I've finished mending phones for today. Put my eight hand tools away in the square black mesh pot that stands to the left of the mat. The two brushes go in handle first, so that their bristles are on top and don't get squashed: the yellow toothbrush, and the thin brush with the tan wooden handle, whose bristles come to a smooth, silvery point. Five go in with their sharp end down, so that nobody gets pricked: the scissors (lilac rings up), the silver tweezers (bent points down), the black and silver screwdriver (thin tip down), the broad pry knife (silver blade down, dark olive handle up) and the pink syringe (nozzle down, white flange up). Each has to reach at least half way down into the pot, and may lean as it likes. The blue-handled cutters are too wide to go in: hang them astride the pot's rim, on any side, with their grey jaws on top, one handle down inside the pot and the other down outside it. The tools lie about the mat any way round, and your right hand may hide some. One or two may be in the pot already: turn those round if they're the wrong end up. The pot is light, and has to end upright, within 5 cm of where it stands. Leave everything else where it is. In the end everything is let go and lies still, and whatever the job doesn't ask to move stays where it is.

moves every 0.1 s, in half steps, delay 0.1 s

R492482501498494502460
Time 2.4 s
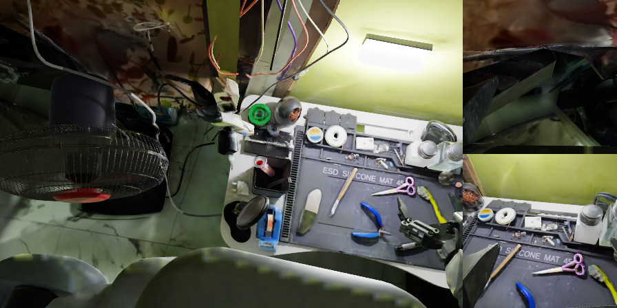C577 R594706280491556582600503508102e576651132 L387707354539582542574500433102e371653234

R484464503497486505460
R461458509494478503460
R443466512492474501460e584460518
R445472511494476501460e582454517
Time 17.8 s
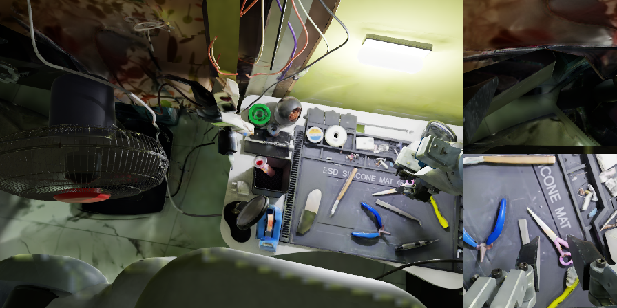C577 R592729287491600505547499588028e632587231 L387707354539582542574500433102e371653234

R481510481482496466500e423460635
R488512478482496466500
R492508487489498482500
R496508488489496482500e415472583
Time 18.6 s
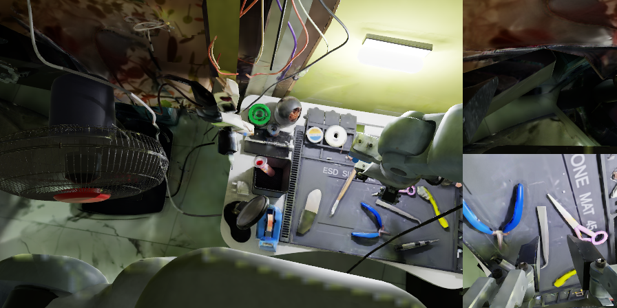C577 R589732281526596487546500589028e600576271 L387707354539582542574500433102e371653234

R501506492493500485500e410492554
R503506493491496481500
R503506491494498487500
R498504498e459500519
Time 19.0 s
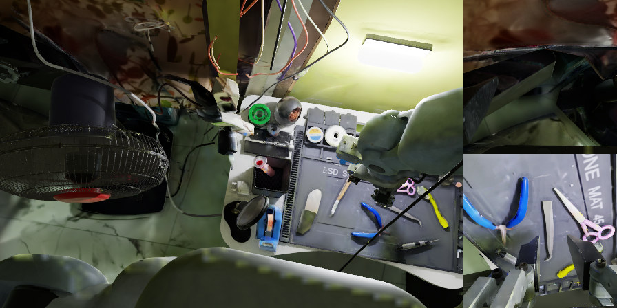C577 R589732279535592482546500589028e587576279 L387707354539582542574500433102e371653234

Re471494509
hold
hold
hold
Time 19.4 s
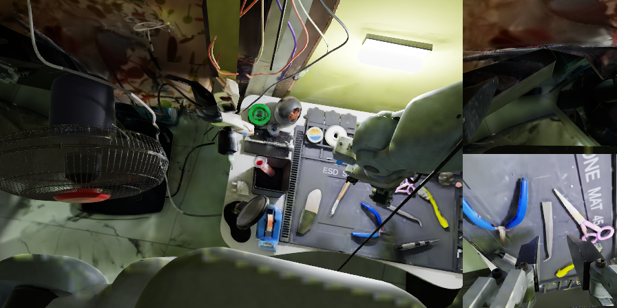C577 R589733279537591482545499589028e583577281 L387707354539582542574500433102e371653234

hold
R501518496
R505534493
R507534491498498500500e479526522
R507528495e475518518
R508522499
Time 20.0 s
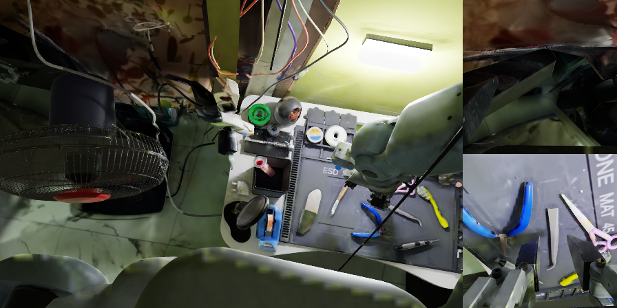C577 R589738278536591482545500589028e582580284 L387707354539582542574500433102e371653234

R508522497
R504518499
R502510502
R504510501
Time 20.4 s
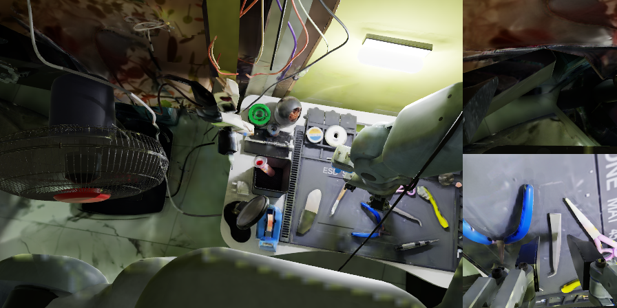C577 R590741277536591481544500590028e581584286 L387707354539582542574500433102e371653234

R504512501
R504514499
R504510501
R504508501
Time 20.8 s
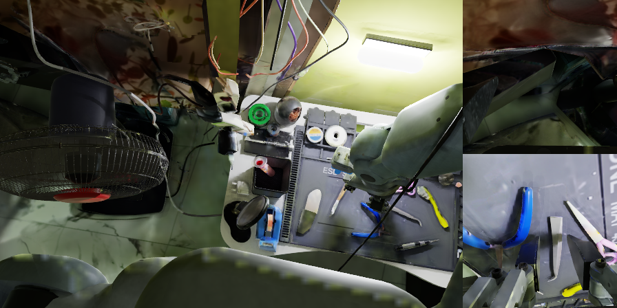C577 R590743277536591481545500590028e581585286 L387707354539582542574500433102e371653234

R503506504
R503506504502498500472
R503504504502498500472
R502502500500500500481
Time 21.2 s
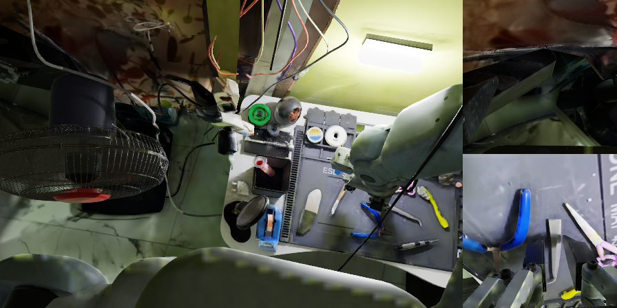C577 R591744277537591482544500590013e581586287 L387707354539582542574500433102e371653234

R502502500500500500493
R502502500500500500493
R500502500500500500493
hold
R498482500500500502493
R496462501503498506493
R485432505507496515493
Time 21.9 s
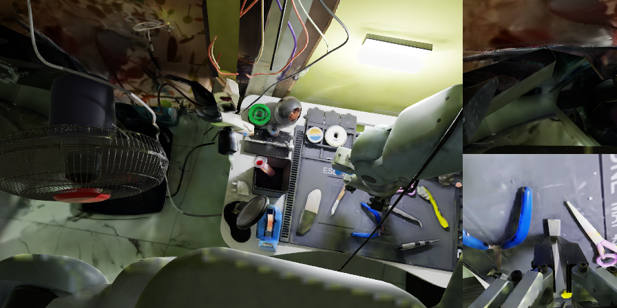C577 R590742277536592483544500590008e582583285 L387707354539582542574500433102e371653234

R474416502508496523493
R458408505511496527493
R444410505511494529493
R432416505511494529493
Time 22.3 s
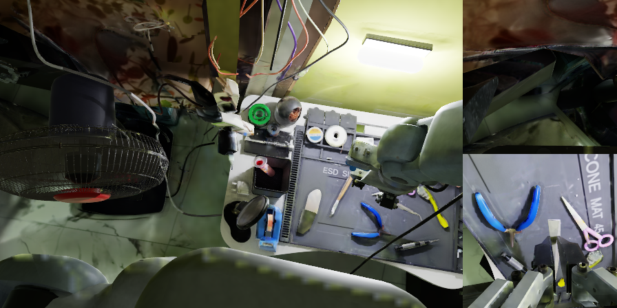C577 R584727278521597489540501592008e588566272 L387707354539582542574500433102e371653234

R428422508511494527493
R423430511511494527493
R419436512513494528493
R419444512513492528493
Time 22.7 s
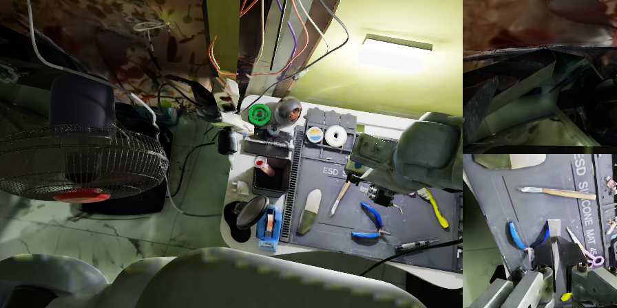C577 R569712280501600497536502593008e593554255 L387707354539582542574500433102e371653234

R418448510511492529493
R423454511511494527493
R429460512510494525493
R448472507507496517493e532508472
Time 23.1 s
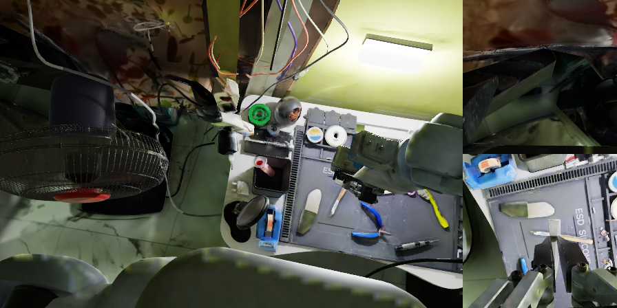C577 R553703283482598505531501595008e599551245 L387707354539582542574500433102e371653234

R450476506507496519493e540516475
R440474508508494525493
R438474506511492529493
R444478507511492529493
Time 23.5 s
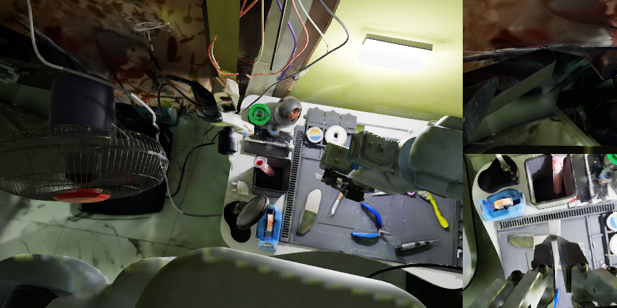C577 R542698285466594509527500596008e606554240 L387707354539582542574500433102e371653234

R454484504509494527493
R460488503509494527493
R466492504509494529493e554550483
R470494505509496529493e556556485
